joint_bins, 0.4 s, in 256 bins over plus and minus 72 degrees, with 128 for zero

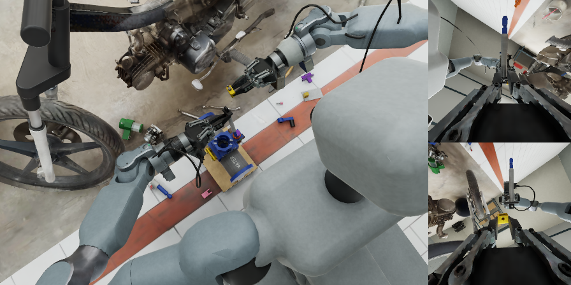R joints 6 19 -68 112 -95 6 45, 336 -17 497, -1 98 -17, -86 8 50, 23. L joints 16 -17 59 -109 98 10 -52, 292 35 468, 0 -100 0, 86 0 -50, 11. Camera 48 229 1376, 21 -13 -97, -53 -84 0

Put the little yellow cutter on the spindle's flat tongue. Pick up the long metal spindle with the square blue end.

117 135 130 129 131 111 126 0 128 128 128 128 128 128 128 0
